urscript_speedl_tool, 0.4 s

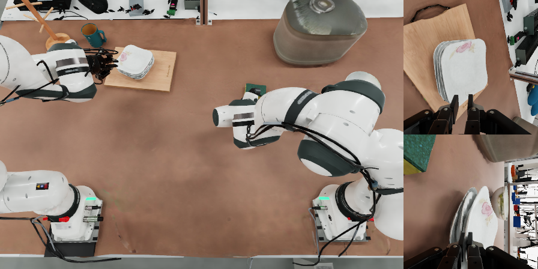R 351 976 493, 88 38 29, 38 -92 6, 7. L -385 852 658, 42 69 59, 34 -72 60, 18. Camera 1032, -1 93 36, 100 1 0

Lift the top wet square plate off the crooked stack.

speedl(in_tool([-0.002, 0.001, 0.001, 0.00, -0.01, 0.01]), a=5) # right
rq_move(254) # right
speedl(in_tool([0.000, 0.000, 0.000, 0.00, 0.00, 0.00]), a=5) # left
rq_move(203) # left
